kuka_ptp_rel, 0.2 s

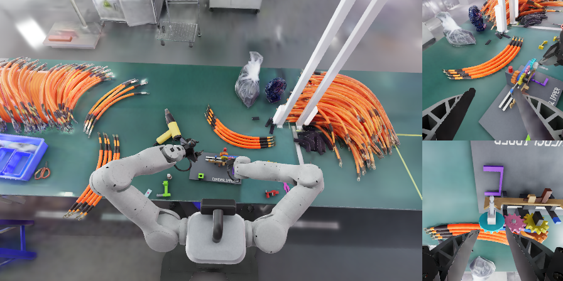R joints 14 -46 -37 -118 -40 2 59, 449 -138 144, 52 -4 -85, 5 100 -1, 42. L joints -58 -52 78 -121 -102 -7 -3, 468 94 289, 55 -55 -62, -80 -57 -20, 59. Camera -104 26 1395, 48 0 -88, 3 -100 1

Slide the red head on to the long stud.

R: PTP_REL {A1 1.67, A2 0.77, A3 0.66, A4 -1.51, A5 1.24, A6 -0.75, A7 1.29}
R: GRIP(52.0)
L: GRIP(58.9)
